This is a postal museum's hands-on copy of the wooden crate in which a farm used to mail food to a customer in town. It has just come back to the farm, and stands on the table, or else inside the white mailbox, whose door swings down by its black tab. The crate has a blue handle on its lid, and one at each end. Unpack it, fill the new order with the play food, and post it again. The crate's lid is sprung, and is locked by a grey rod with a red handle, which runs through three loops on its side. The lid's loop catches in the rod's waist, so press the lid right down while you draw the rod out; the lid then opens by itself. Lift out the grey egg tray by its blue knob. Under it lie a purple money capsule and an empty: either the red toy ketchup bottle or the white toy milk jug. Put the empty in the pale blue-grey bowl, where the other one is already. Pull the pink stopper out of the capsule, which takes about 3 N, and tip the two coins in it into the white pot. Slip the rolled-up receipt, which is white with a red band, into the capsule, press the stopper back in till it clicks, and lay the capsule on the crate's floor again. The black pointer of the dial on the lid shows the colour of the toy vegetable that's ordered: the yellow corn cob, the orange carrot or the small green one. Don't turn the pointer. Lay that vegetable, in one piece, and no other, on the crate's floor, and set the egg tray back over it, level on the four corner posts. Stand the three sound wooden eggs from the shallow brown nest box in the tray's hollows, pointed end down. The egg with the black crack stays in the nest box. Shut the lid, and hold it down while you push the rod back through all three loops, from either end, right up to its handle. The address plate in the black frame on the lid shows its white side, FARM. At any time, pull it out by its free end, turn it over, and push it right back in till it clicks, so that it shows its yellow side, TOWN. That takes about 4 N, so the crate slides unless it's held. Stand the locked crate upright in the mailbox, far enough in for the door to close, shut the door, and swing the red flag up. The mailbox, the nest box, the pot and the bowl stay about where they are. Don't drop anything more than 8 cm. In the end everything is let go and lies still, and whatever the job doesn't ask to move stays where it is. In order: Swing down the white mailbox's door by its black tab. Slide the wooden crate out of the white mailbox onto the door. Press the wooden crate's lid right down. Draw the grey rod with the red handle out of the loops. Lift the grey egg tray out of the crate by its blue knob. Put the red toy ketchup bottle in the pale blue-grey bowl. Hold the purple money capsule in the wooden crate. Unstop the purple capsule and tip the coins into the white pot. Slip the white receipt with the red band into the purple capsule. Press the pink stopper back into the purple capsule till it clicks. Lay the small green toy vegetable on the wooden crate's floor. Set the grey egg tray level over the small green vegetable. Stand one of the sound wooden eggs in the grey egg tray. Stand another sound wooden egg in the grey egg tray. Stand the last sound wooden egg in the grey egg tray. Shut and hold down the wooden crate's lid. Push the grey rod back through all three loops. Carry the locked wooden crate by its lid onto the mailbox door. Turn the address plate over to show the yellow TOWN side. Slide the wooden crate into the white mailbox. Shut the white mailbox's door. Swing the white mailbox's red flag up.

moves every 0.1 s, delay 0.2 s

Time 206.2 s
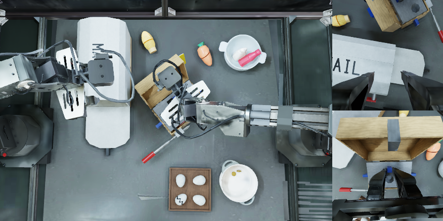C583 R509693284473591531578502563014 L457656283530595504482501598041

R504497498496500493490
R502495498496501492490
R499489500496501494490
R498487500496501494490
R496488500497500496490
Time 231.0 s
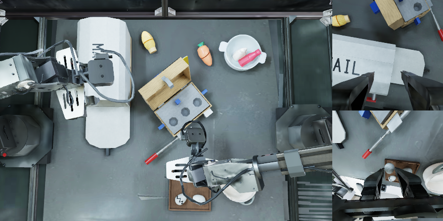C583 R513696230475597500597525499030 L457656283530595504482501598041

R496489518523497498490
R496489519523498498490
R496488518523498499490
R496488518523498499490
R496488519523498498490
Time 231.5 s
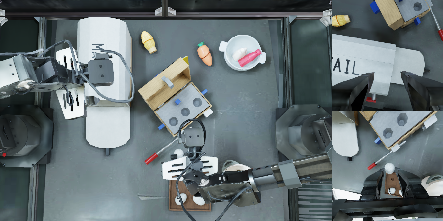C583 R512692242479591536598520508030 L457656283530595504482501598041

R496488519523498498490
R496488519523499499490
R496488518523499499490
R495487517523498498490
R495487518523498498490
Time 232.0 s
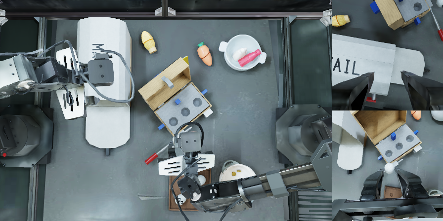C583 R511688253483574565598512512030 L457656283530595504482501598041

R495487518523499499490
R496487516522499499490
R496488515522499499490
R496491514520498499490
R495493512518498499490
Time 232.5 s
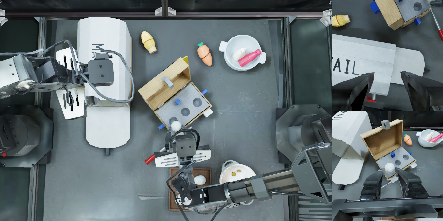C583 R510685264486549586599503514030 L457656283530595504482501598041

R497494506512499500490
R499500502506499501490
R499504498
R499506497
R500506498
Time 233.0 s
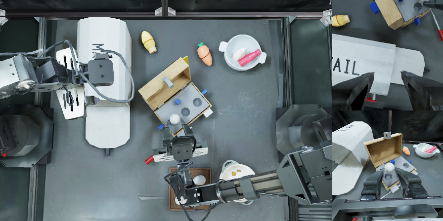C583 R509685267486536592599500515030 L457656283530595504482501598041

R500506498
R500506498
R501506498
R501504498
R502501498
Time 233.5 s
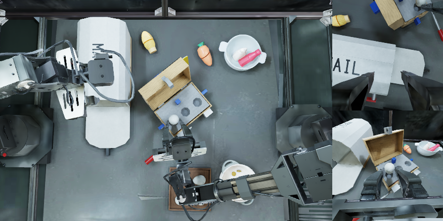C583 R508688267486536592599500515030 L457656283530595504482501598041

R502499498
R501498498
R502498498
R502498498
R502498498
R502498498
R502498498
R501498499
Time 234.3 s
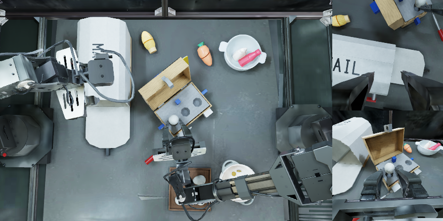C583 R508690267486536592599500515030 L457656283530595504482501598041

R501498498
R501498498
R501498498
R501498498
R501498498
R501498498
R501498498
R501498498
R501498498
R501498498
R501498498
R500498498
R500498499
R500498498
R500498498
R500498498
R498501497
R497504496
R497506496
R497507496
R497507497
